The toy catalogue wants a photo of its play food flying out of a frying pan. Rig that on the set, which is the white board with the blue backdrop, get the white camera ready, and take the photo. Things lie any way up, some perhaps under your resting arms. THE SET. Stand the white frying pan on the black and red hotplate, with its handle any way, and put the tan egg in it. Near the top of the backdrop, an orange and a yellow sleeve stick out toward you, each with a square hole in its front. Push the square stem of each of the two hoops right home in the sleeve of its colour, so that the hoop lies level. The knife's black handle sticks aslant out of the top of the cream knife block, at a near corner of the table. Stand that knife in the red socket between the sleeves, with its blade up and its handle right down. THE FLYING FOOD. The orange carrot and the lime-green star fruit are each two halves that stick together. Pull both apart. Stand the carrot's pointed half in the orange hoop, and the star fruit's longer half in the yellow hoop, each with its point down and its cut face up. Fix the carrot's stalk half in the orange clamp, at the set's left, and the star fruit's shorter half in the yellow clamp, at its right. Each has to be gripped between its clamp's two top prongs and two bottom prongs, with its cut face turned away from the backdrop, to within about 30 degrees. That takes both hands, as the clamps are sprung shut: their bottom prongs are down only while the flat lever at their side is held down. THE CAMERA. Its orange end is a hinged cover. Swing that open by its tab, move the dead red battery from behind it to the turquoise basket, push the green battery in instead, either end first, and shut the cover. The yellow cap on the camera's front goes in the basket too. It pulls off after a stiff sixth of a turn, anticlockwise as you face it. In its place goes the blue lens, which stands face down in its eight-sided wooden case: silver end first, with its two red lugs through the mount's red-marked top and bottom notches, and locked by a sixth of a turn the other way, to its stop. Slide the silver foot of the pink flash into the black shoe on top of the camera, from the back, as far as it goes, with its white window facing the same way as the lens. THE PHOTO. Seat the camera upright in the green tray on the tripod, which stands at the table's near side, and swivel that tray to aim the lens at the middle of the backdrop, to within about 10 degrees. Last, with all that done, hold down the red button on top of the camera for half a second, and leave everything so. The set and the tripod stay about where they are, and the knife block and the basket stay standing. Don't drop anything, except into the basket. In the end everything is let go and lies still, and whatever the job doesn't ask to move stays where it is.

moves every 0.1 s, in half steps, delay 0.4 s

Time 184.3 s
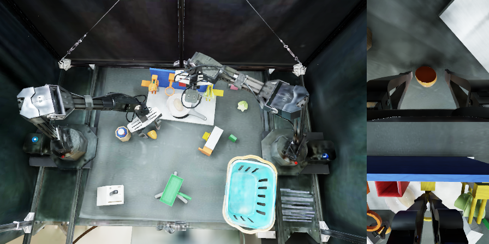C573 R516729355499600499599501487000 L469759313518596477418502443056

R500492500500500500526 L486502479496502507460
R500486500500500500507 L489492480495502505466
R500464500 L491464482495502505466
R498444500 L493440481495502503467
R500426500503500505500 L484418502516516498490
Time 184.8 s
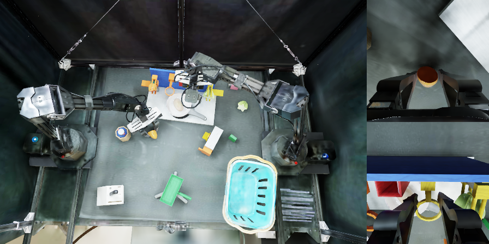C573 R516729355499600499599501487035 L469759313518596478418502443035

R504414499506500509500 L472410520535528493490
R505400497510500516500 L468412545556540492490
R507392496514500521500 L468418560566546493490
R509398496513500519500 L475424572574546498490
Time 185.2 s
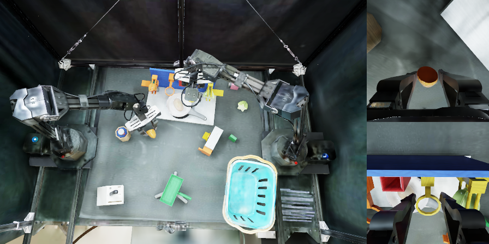C573 R516723355500600498599500488035 L467750314517596480416503445035

R509408496513500517500 L485428578577544503490
R507428496510500514500 L508432580578544507490
R505436497508500515500 L527432582579542511490
R504456499506500509500 L551436572575540512490
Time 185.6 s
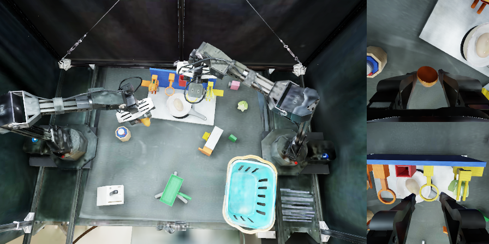C573 R517707354491599505599510488035 L464732326523596514407526473035

R502466500504500507500 L569442561569538513490
R502478500 L581458543560536516490
R500482500 L585468532553532515490
R500486500 L581486519545528515490
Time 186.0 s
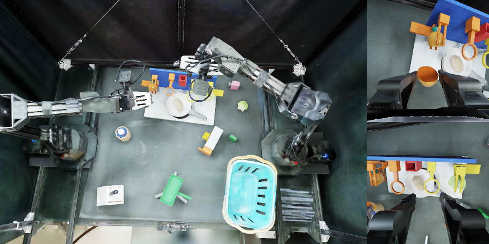C573 R518698353484598509598516489035 L467718342528581552404527510035

R500488500 L577496509539524515490
R500486502 L565504502530520513490
R500486500 L555506498523516511490
R500486502 L540508494515512509490
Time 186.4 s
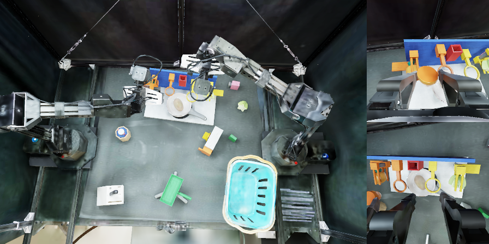C573 R518697353484598509598517489035 L480711351534563570407512534035

R500488502 L529506491510508506490
R500488500 L518506489505504505490
R500486500 L512506489
R500486500 L508506490
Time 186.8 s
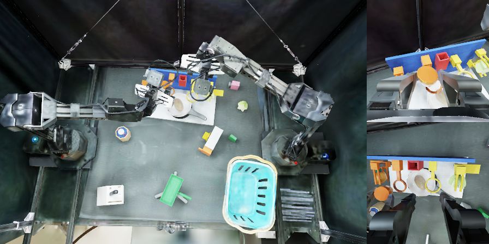C573 R518697353484598509598517489035 L489711353537554575410500544035

R500490502 L505508488
R498488500 L505508486
R500490502 L505506486
R500488502 L505504488
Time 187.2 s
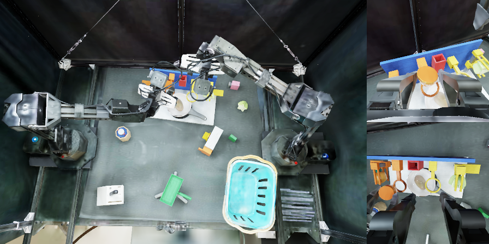C573 R518697353484598509598517489035 L491711353538553576411499545035

R500486502 L503506489
R500490500 L505506488
R500490502 L505506488
R498490500 L505506488
R500488500 L505506488
R500488500 L505506488
R500488502 L503504489
R500488502 L500502494
R500488502
R500490500
R500488500
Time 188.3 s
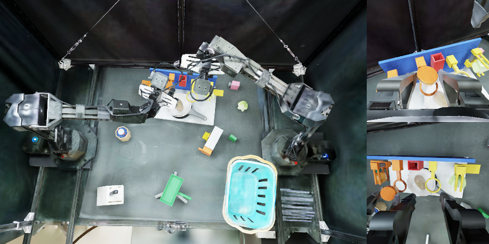C573 R518697353484598509598517489035 L491712352538553576411498546035

R500490502
R500490502
R502492501
R500492500
R500492500
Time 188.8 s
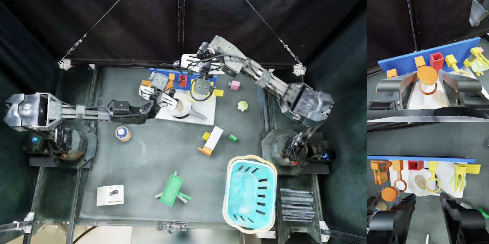C573 R518696353483598509598518489035 L491712352538553576411498546035

R500494500
R500492500
R500492502 L501518504501500498490
R500492502 L502548508503500495490
R500494502 L501560510
R500494500 L498540507
R500494502 L498518507
R500494500 L495506505
R500494500 L495504505
R502494501 L494506508
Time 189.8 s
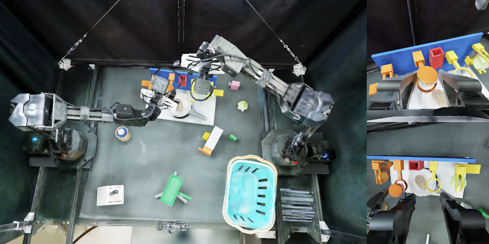C573 R518696353483598509598518489035 L492719352540551576411500546035

R500494502 L495504505
R502496500 L496504507
R500496502 L496504507
R502494501 L495504505
R502494501 L494502508
R502496501 L495504505
R502496501 L495504505
R502494501 L495504505
R502496500 L496502507
R502496500 L495504505
R500494502 L496504507
R502496501 L494504508
R502494500 L494504508
R500496500 L496504507
R502496501 L496502507
R500494500 L496504507
R502496501 L496502507
R502494501 L495504505
R502496501 L495504505
R502494501 L495504505
R500494500 L496502507
R500496502500502502526 L495504505500498500522
R502494501500502502526 L496502507500498500522
R519490503505506503514 L492500500500498500518
R536486503507512502500 L490496494
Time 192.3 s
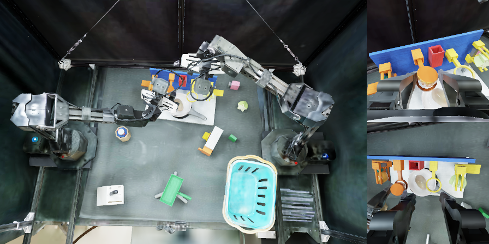C573 R518696353483598509598518489035 L492720352540551576412499547035

R585498511513526501500 L485486481
R629516521518540499500 L481480474
R645544527520546497500 L484478469
R643570526519544493500 L484480471
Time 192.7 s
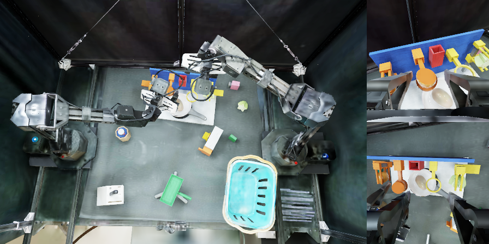C573 R520694353482598512597520488060 L491720352539551577411499546055

R629600521513538486500 L486484479
R620616517511534485500 L487486483
R610628511505528480500 L491490488
R605634506503526479500 L494492491
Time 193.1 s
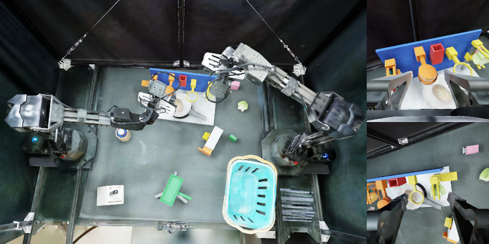C573 R542699356487596527592522466060 L489717347539551577411499545055

R593630501498520478500 L494494493
R585624495497516478500 L495496497
R576614489493512479500 L498496499
R570608484491510480500 L498496499
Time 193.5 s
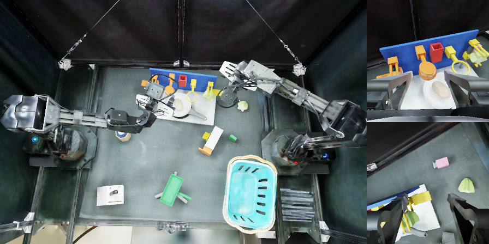C573 R561719358501595533585516451060 L488715345539551577411500545055

R560594483489508482500 L498496499
R553584482490508484500 L498496499
R545572482490506486500 L498498499
R539560484491504488500 L498496499
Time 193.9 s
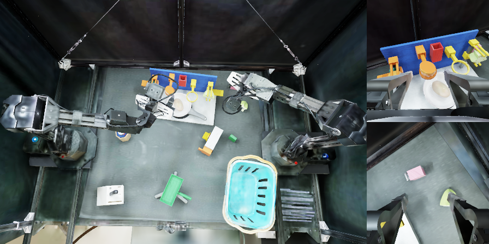C573 R573736356513594531582507444060 L488715345539551577411500545055

R530546488493502489500
R524536490494502491500 L498496499
R520526491494502493500 L498498499
R516520492494502493500 L498498499
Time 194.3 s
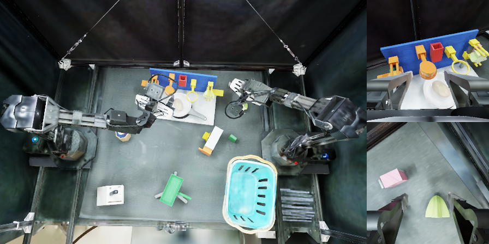C573 R579747354519594527581500441060 L488715345539551577411499545055

R516520492494502493500
R515518492497502495500
R513516493497502495500
R513516493497502495500
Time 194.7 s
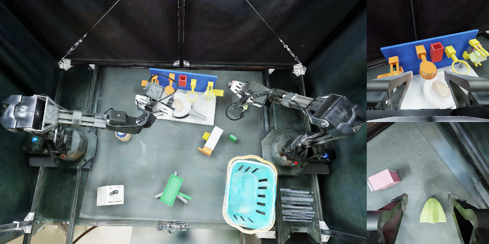C573 R580749354521594526581498441060 L488715345539551577411499545055

R513516493497500495500
R513516493497500495500
R513514493495500495500
R513514493495500495500
